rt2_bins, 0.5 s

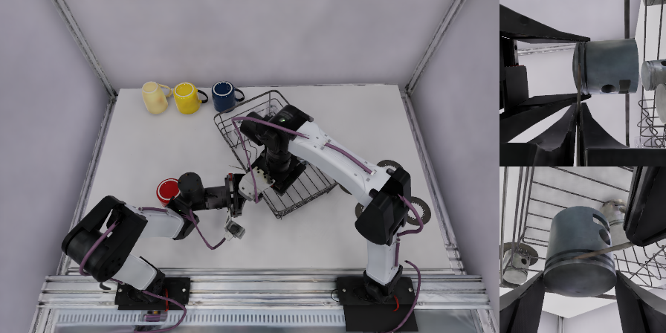R 275 -56 195, 5 3 -100, 64 77 6, 58. L 249 8 193, 12 -99 -1, 12 2 -99, 2. Camera -156 7 954, 51 3 -86, 0 -100 -3

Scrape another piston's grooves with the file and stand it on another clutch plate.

0 129 128 129 129 126 128 205 127 128 128 128 128 127 255
